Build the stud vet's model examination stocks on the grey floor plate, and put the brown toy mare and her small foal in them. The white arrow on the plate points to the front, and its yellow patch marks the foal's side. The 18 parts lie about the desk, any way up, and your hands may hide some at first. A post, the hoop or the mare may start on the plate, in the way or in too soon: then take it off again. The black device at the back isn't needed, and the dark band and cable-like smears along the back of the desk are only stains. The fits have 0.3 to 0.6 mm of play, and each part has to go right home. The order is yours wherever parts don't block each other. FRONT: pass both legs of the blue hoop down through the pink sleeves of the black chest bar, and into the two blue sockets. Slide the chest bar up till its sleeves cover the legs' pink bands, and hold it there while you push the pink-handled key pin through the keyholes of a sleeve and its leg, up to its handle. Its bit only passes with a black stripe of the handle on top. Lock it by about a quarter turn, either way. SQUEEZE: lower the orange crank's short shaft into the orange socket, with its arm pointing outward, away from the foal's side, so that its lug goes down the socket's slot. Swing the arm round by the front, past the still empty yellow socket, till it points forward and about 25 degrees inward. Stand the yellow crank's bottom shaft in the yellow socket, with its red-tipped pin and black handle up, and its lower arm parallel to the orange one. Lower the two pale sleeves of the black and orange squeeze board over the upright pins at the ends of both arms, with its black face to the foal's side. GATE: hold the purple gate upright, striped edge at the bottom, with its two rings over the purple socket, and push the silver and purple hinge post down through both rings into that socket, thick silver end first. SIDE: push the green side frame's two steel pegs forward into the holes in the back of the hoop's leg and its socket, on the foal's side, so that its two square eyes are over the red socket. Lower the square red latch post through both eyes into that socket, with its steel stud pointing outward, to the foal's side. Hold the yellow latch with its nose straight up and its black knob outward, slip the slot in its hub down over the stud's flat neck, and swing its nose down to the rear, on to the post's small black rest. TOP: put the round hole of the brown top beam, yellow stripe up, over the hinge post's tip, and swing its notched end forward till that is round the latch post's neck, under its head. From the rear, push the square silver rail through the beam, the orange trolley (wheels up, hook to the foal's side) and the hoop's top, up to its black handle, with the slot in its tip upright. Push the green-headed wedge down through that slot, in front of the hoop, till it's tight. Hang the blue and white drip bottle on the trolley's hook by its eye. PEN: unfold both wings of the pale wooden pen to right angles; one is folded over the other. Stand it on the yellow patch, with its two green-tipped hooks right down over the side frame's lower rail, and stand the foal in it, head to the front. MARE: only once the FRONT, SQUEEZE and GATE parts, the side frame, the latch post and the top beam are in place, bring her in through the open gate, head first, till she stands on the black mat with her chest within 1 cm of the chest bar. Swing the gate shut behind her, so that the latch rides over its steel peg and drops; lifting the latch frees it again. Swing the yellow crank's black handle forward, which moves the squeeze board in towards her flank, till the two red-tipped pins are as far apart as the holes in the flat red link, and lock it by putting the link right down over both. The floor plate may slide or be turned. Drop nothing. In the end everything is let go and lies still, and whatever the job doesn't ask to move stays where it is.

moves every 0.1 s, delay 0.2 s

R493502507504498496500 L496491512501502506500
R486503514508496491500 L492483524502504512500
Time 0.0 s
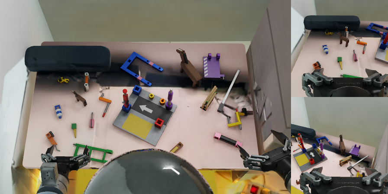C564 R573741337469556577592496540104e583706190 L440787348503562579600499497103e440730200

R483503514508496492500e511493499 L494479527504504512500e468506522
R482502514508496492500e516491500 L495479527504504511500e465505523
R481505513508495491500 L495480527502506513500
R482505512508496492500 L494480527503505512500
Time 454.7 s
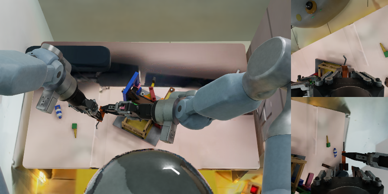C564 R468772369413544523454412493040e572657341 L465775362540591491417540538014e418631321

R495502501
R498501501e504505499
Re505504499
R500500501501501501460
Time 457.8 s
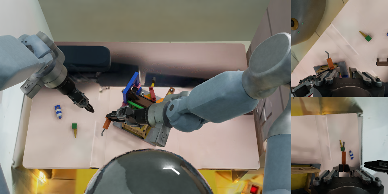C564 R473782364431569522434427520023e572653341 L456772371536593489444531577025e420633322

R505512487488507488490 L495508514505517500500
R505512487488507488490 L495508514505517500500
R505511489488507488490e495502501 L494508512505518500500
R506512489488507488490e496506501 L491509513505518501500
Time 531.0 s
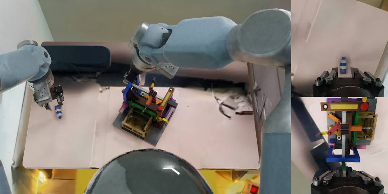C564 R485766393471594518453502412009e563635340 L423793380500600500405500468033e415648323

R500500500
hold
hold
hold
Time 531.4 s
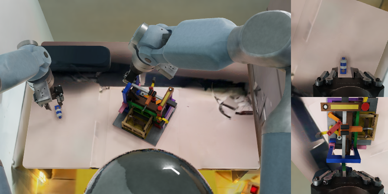C564 R485766393470594518452502412009e564636341 L423793380500600500405500468033e415649323

L500509500
L501517501
L500516500
L499512502
L499510503
L499509502
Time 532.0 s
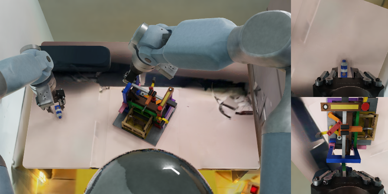C564 R485766393470594518452502412009e564636341 L424799380500600500405500468033e416653324

L499507502
L499506502e496509498
L500507501e495510498
L499506501
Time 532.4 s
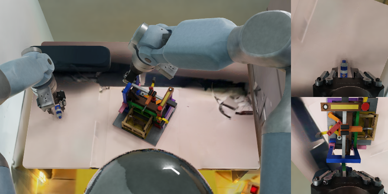C564 R485766393470594518452502412009e564636341 L424802380500600500405500469033e417656324

L498504501
L498502502
L498501502500500501467
L499500502500500501467
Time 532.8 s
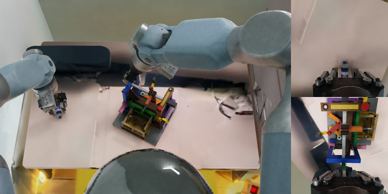C564 R485766393470594518452502412009e564636341 L424804380500600500405500468033e416658324

L499500501500500500478
L499500500500499500483
L498500500500499500483
L498500500500500500483
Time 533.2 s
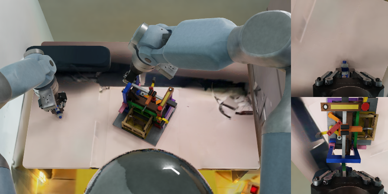C564 R485766393470594518452502412009e564636341 L424805380500600500405500468017e416659324

hold
hold
hold
hold
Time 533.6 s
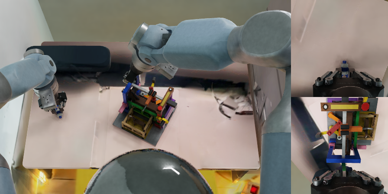C564 R485766393470594518452502412009e564636341 L424805380500600500405500468017e416657324

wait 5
R500501500500500500514 L500486500
R500501500500500500512 L500472500
R504487497500500500509 L508464500503502499490
R508472495 L516466497505505499490
R511474494499504500500 L523469491505507499490
R511484491498508499500 L526471490506507499490
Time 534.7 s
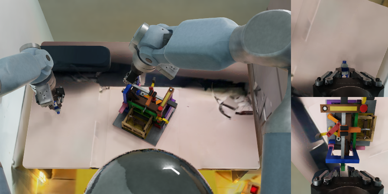C564 R487762392471594518452502412020e566634340 L426793380500600504404501471017e413647322

R511491489497509499500 L525472490506507499490
R511494489496510499500 L527474489506508498490
R513497490495511498500e498487496 L530475490508508498490
R512498489495511498500e495486497 L530477489507508498490
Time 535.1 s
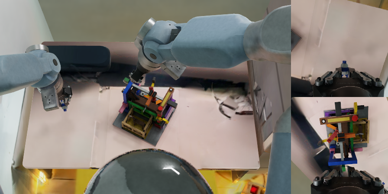C564 R493758389475595517441499420020e570628338 L435782378501599514402504481017e411635319

R518496492494511498500 L534483487508510498490
R522496490491511498500 L536488489510510498490
R520495495493509499500 L532493487507508498490
R521491499492507500500e498487495 L532496487507509499490
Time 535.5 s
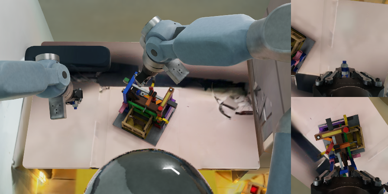C564 R500757383480598510428493431020e570624336 L447775376505596527400507494017e411628317

R527489498488506501500e496486495 L535498489509511499490
R525489504490505500500 L531500487506509499490e503503503
R526488505490504501540 L531500487506508498490e503506503
R528486503487503503540e463481499 L534500488509510498490
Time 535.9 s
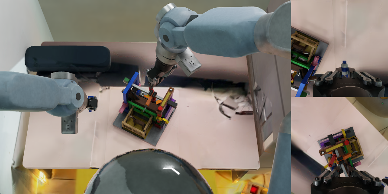C564 R509754382481598497423483439020e568620335 L459774373510593536401507508017e414627318

R529488508490503501540e456482499 L530501486507509499490
R534492512495506499540 L528502486506508499490
R537497507496510500540 L529500489508508499490
R537498503495511501530 L530502486507509499490e505514506
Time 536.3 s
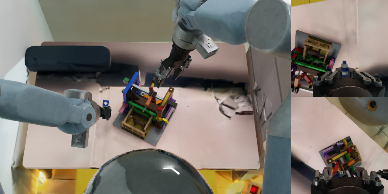C564 R519751382477596483420472446073e561616334 L471773371516587546402507521017e416630320

R534502503499513500515 L533503485507510499490e504518507
R533508505504515499505 L536502487509510498490
R524507499503511499500 L530502487507508498490
R521508497503510499500 L526503487506508499490e503520505
